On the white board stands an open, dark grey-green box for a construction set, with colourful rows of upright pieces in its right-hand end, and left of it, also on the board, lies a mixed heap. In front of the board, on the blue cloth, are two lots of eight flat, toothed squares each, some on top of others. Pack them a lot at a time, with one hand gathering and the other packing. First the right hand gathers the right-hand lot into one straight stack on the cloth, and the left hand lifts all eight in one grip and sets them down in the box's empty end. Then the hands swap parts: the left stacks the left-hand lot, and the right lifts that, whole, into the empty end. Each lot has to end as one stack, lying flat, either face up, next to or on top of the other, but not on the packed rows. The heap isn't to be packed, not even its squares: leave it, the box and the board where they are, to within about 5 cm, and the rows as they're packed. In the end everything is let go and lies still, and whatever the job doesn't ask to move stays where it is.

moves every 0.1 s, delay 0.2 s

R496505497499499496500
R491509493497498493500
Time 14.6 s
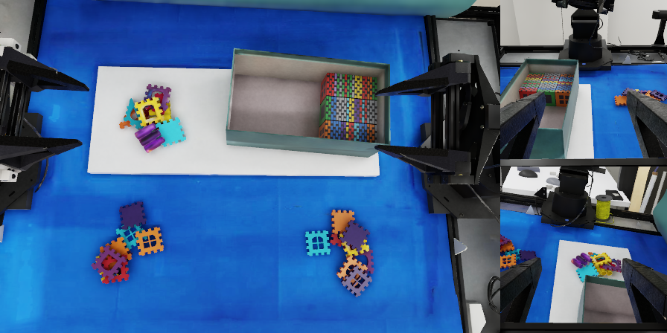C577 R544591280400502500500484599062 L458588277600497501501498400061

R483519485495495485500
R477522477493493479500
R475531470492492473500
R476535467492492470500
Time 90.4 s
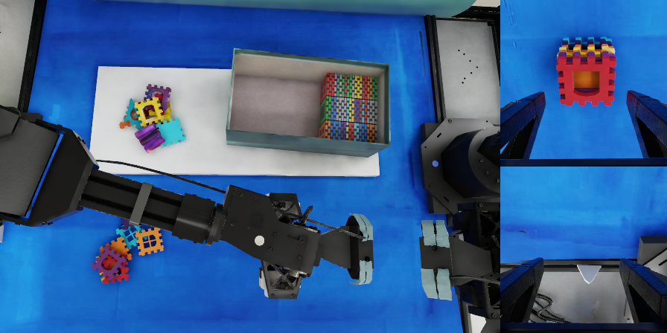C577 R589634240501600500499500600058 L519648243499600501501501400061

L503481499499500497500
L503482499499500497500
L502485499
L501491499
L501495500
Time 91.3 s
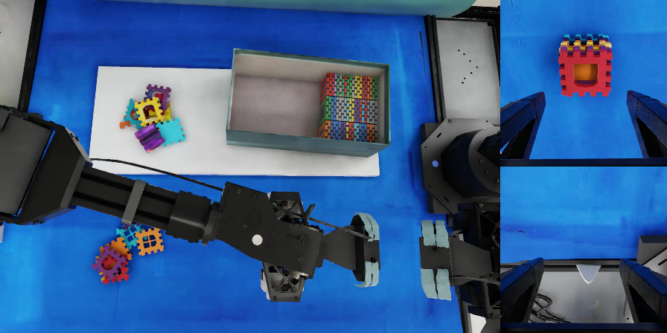C577 R589634240501600501499499600058 L520643242501600500501500400061

L496522501
L494534501
L495540502
L495543501
L495545501
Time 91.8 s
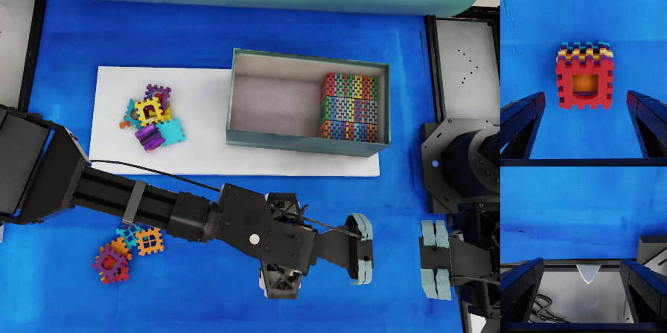C577 R589634240501600501499499600058 L520648242503600500501500400061

L493542501501501503500
L492537502501501504500
L493527502501500504500
L492524503501500505500
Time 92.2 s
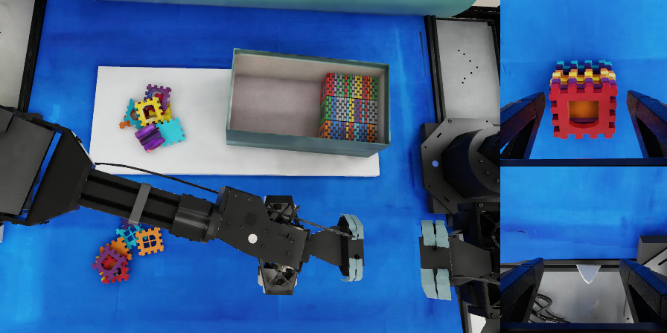C577 R589634240501600501499499600058 L521656242506600499501499400061

L492521502501500504500
L493520503501500504500
L493519503501500504500
L493519503502500504500
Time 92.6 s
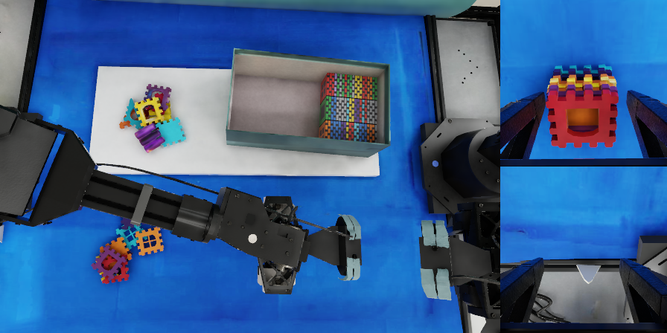C577 R589634240501600501499499600058 L521658242506600499501499400061

L494515502501500504500
L496509502
L497504501
L498502500
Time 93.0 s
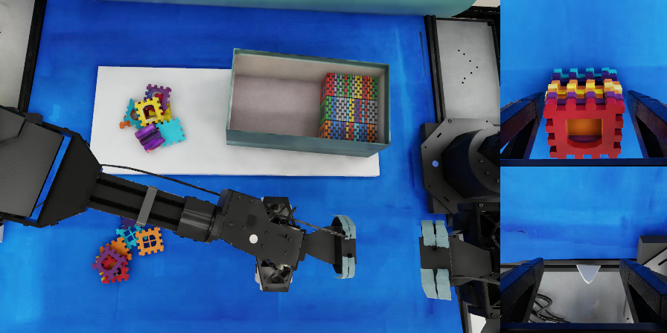C577 R589634240501600501499499600058 L519662242503600500501500400061

hold
hold
hold
L500500500500500500489
L500501500500500500489
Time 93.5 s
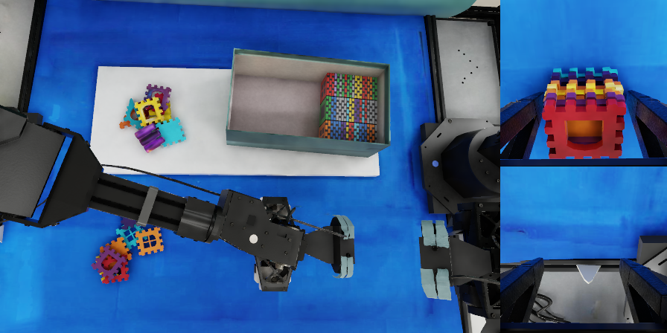C577 R589634240501600501499499600058 L519662242502600500501500400061

L500501500500500500493
hold
hold
hold
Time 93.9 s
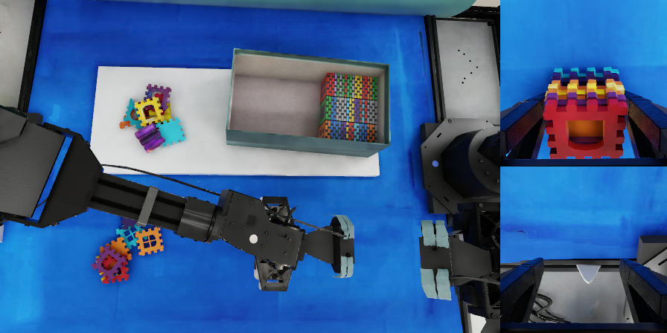C577 R589634240501600501499499600058 L519662243502600500501500400051

L500500500500500500485
L499501500500500500485
L500500500500500500490
L500501500500500500490
L500492500500499500490
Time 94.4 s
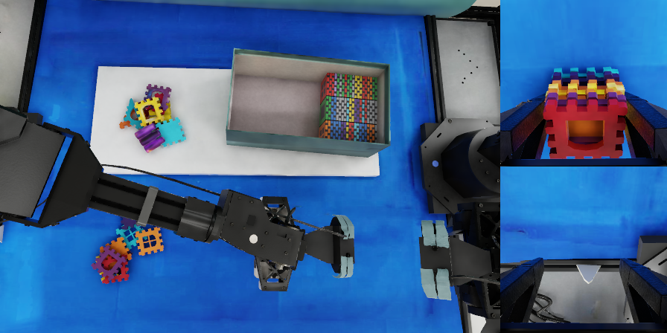C577 R589634240501600501499499600058 L519662243502600500501500400047

L500482500
L500465503500490500490
L503448504500483498490
L509429508499476496490
L511420513499471494490
L512427527500466494490
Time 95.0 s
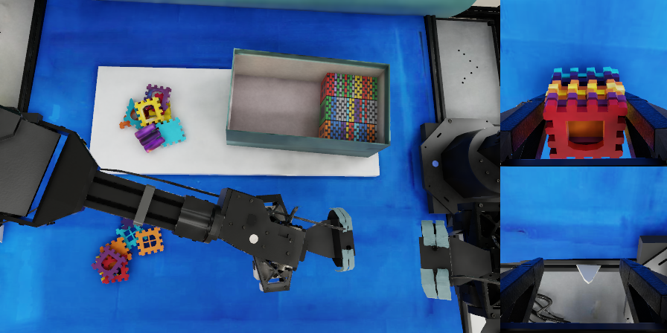C577 R589634240501600501499499600058 L516654243497600501518501402047

L512436542500463495490
L512451553500462495490
L512459559500462495490
L511466561500463495490
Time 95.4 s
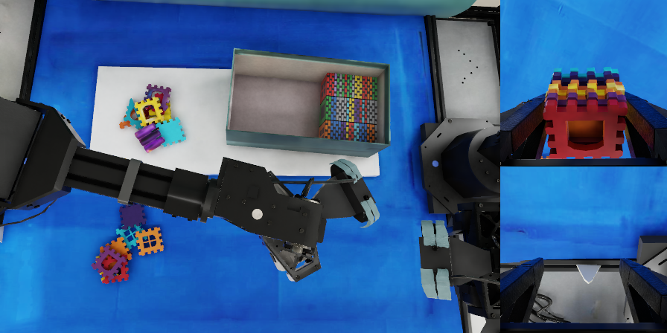C577 R589634240501600501499499600058 L518639252497600501553502415047

L511468562500463495490
L511472563501464495490
L511478564501465496490
L510484561501468496490
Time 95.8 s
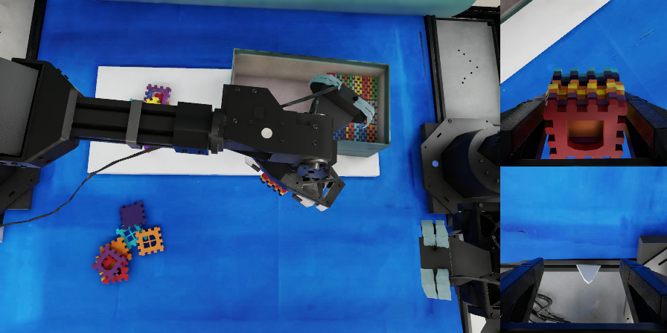C577 R589634240501600501499499600058 L520633272498600500585502448047

L508492556501471498490
L506495543501478498490
L505495532501484498490
L505495517501492498490
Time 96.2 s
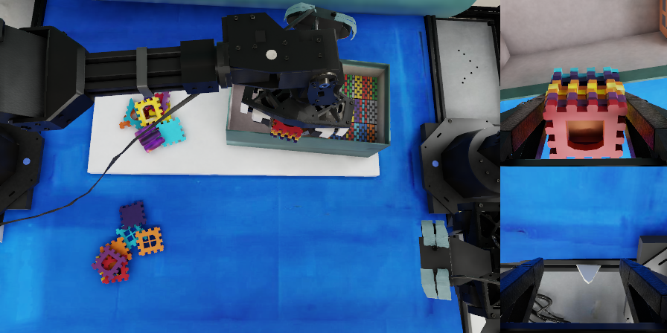C577 R589634240501600501499499600058 L521629292500600500599500483047

L503494509501496498490
L502494504
L502493504
L502493504
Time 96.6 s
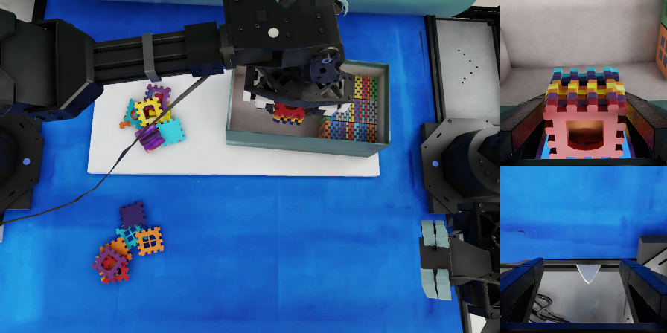C577 R589634240501600501499499600058 L522630297500600500600500493047

L502495504
L502493504
L501495504
L500497502
L500497502
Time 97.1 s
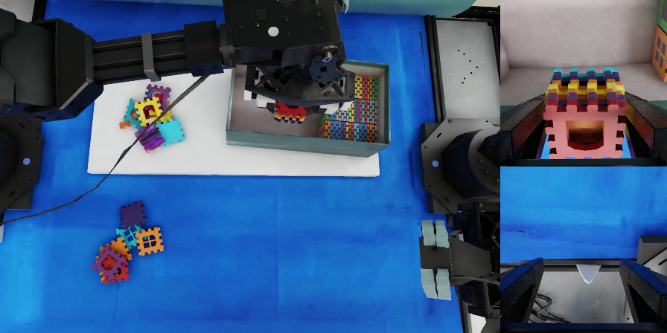C577 R589634240501600501499499600058 L522629298501600501600499494047

L500498500
L500498499
hold
hold
hold
hold
L500498500
L500498500
hold
hold
L500498500
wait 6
L500508499
L500518497500499501490
L499534497
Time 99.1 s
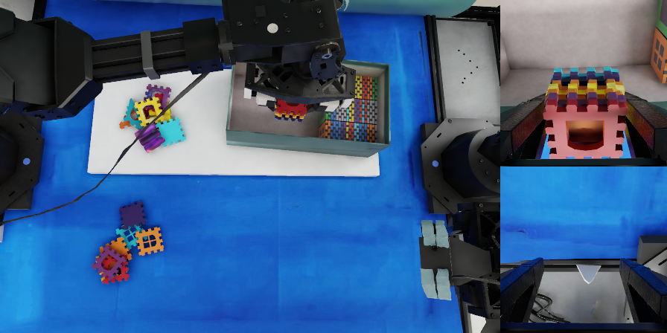C577 R589634240501600501499499600058 L522628298502600501600498494047

L499544497
L499550498
L499551499
L498548498
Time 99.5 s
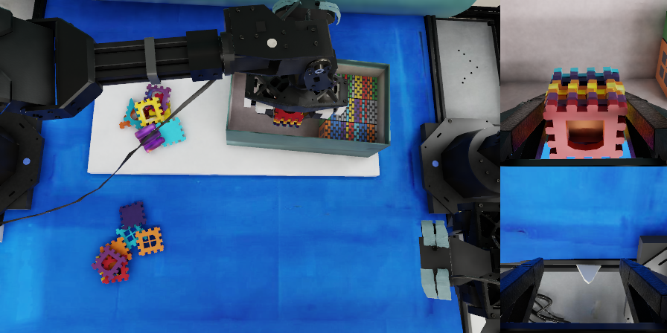C577 R589634240501600501499499600058 L523640298503600501600497495047

L497547497
L496542497499500503490
L495538498499500504490
L495529498499500504490
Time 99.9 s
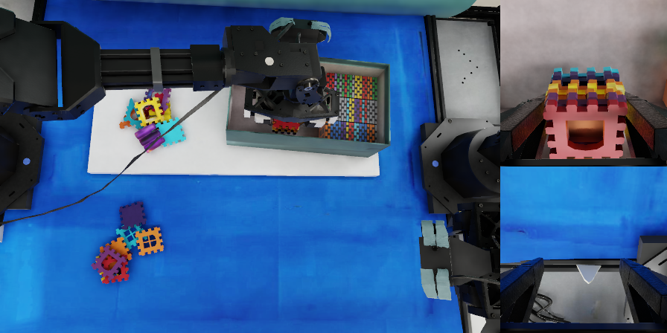C577 R589634240501600501499499600058 L524649299505600502600495495047

L495523497499500504490
L495519497499500503490
L495518497499500504490
L495518498500500504490
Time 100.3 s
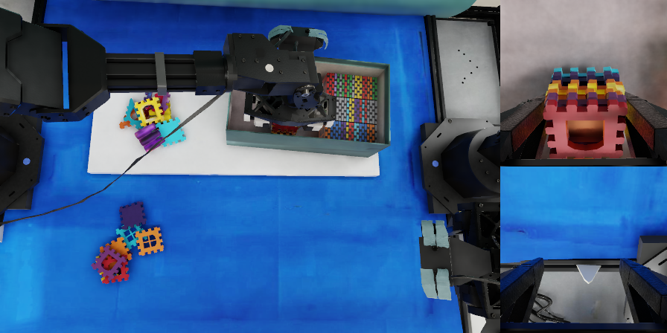C577 R589634240501600501499499600058 L524652298505600502600495495047

L496512498
L498507498
L498504499
L499502499
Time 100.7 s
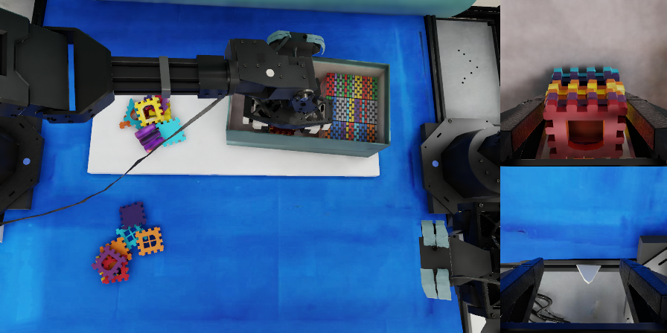C577 R589634240501600501499499600058 L523656298502600501600498496047

L500502499
hold
hold
hold
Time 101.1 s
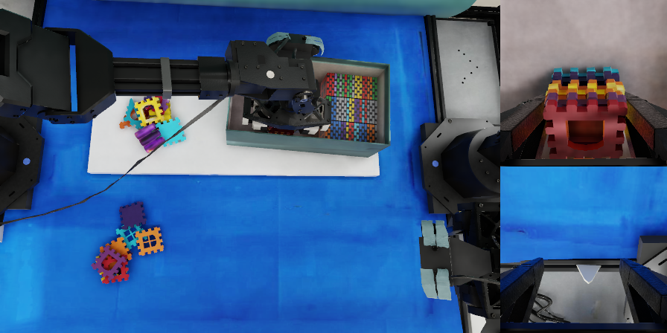C577 R589634240501600501499499600058 L523657298501600501600499496047

L501498500
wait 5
L500499500500500500514
hold
L501498501500500499512
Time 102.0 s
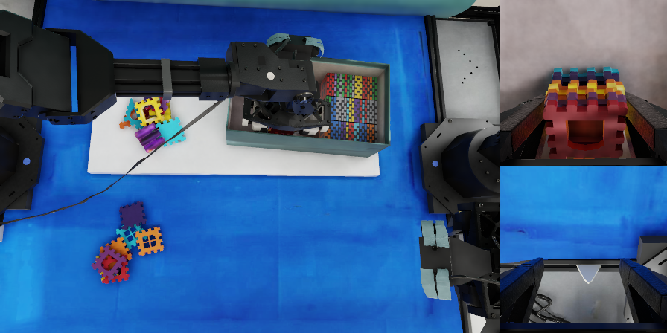C577 R589634240501600501499499600058 L523657298501600501600499496048

hold
L500488501
L500477499
L501461500
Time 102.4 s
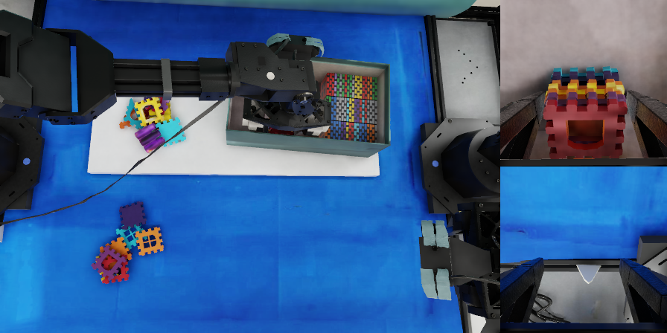C577 R589634240501600501499499600058 L523657298501600501600499496061

L504445500
L504429500500500497500
L503419500500500497500
L487435486500513497500
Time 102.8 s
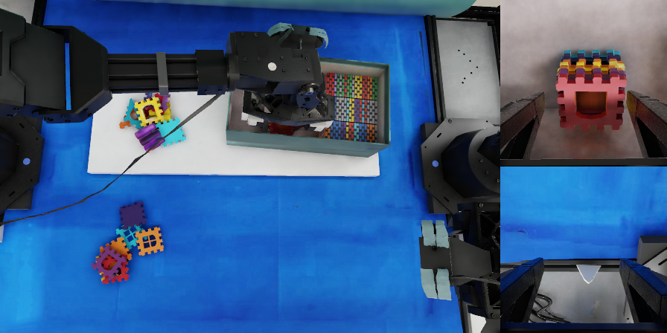C577 R589634240501600501499499600058 L522648298499600501600501496061

L471456474500525496500
L459477462500534497500
L454491458500536498500
L452497458500536498500
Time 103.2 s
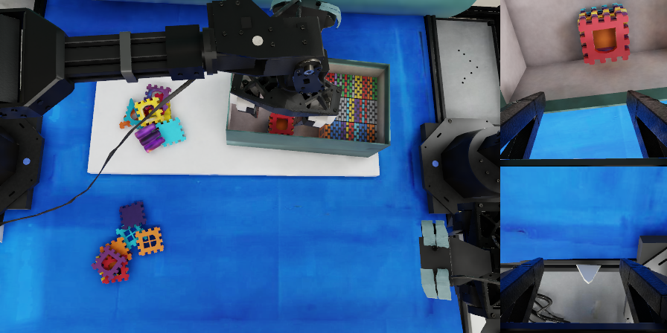C577 R589634240501600501499499600058 L516630293500600501597500477061

L451500460500536499500
L451503460501536499500
L451507461501536499500
L451511461501536499500
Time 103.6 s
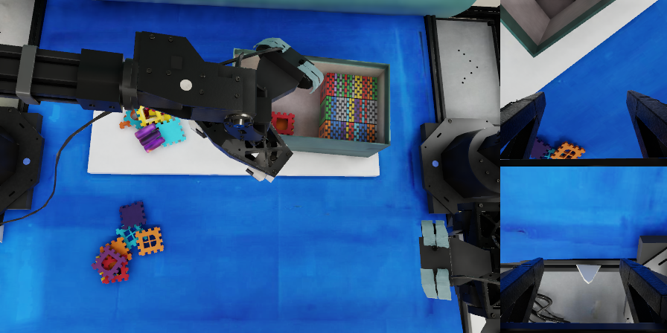C577 R589634240501600501499499600058 L498629275502600501573499432061

L452514462501536500500
L452516462501536500500
L452519462500535500500
L452519462500535501500
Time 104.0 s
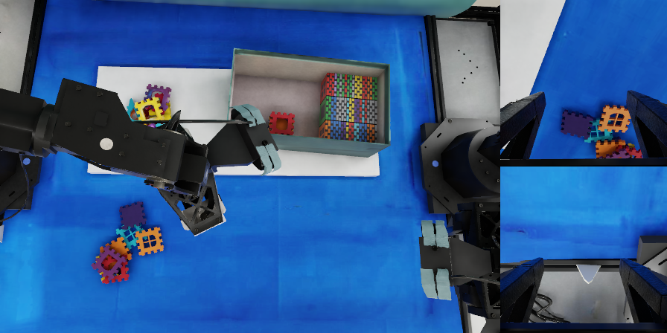C577 R589634240501600501499499600058 L483632262503600502541500409061

L452520462501535501500
L451521461501536501500
L451521461501537501500
L453521464501534501500
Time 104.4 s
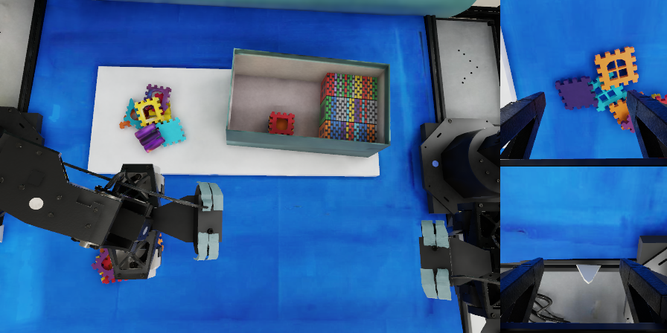C577 R589634240501600501499499600058 L467638248504600501497501400061

L455520466502533501500
L463517473501526501500
L472514480501520501500
L484510491501510501500
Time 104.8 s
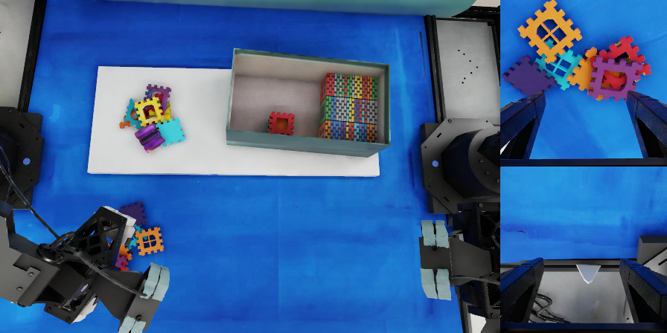C577 R589634240501600501499499600058 L450644232505600501452503412061

L492507498501505501500
L497505501
L499505502
L498505502
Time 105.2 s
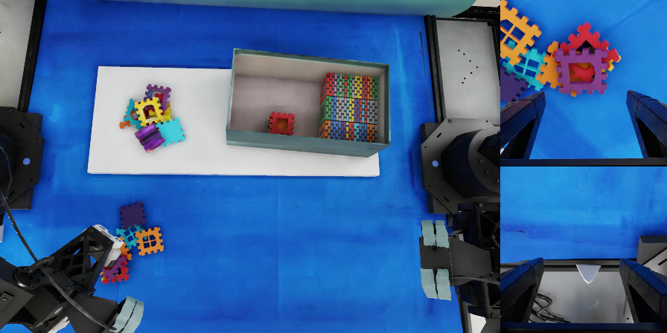C577 R589634240501600501499499600058 L447646229505600501445503417061

L498505502
L498504502
L500503501
L499503501
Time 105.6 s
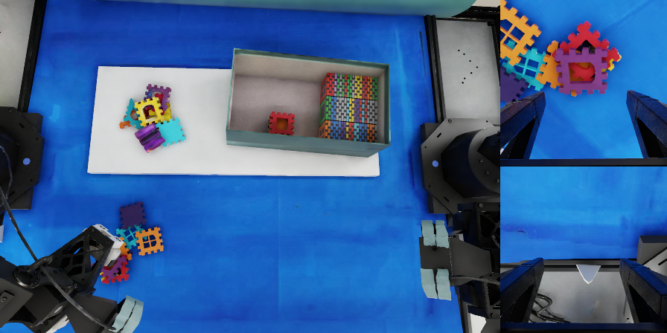C577 R589634240501600501499499600058 L447646229505600501444503417061

L500502501
L500502501
hold
hold
hold
